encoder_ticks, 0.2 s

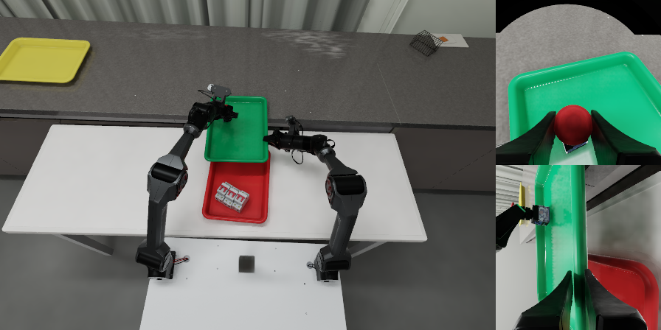R joints 5 119 -79 83 51 -33, 470 -84 119, 38 81 -44, 0 -48 -88, 11. L joints -19 129 -119 -5 35 -1, 584 88 173, 71 -24 -66, -32 -95 1, 37. Camera -140 9 1001, 48 -1 -87, 1 -100 2
2104,3403,1153,2987,2628,1668,11,1834,3516,699,1990,2441,2042,37

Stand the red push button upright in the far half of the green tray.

2101,3402,1153,2986,2628,1669,0,1829,3515,712,1998,2414,2046,0
